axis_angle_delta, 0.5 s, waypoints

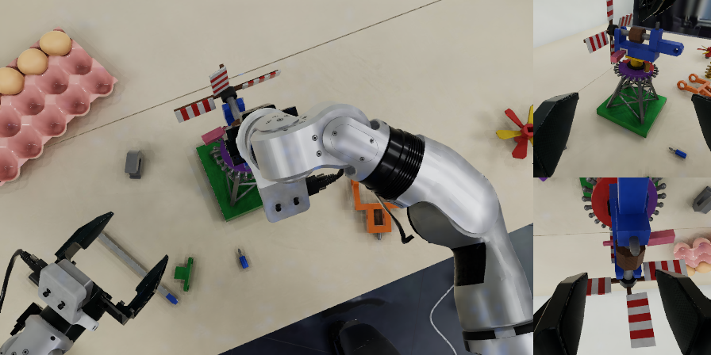R 372 -13 213, 48 1 -87, -2 100 0, 47. L 295 163 189, 55 -83 -10, -83 -55 2, 81. Camera 141 53 829, 26 -9 -96, -33 -94 0

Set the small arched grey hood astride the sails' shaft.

right position: -2.0 -1.8 1.0; rotation: 0.76 0.48 -0.43 19.1; gripper: 8.2
left position: 4.1 0.4 -4.7; rotation: 0.49 0.60 0.63 19.6; gripper: 7.8
